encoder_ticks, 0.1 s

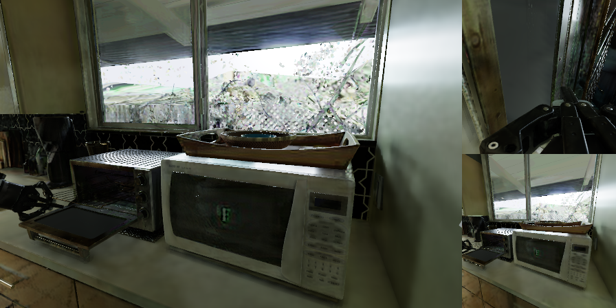R joints -17 -72 90 -164 50 162 120, 375 249 137, 83 -17 -54, 56 7 83, 0. Camera 39 -599 447, 86 48 -19, 49 -87 0
1859,1224,3072,179,2612,3896,3411,0

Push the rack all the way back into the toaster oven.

1689,1319,3093,272,2633,3982,3315,0
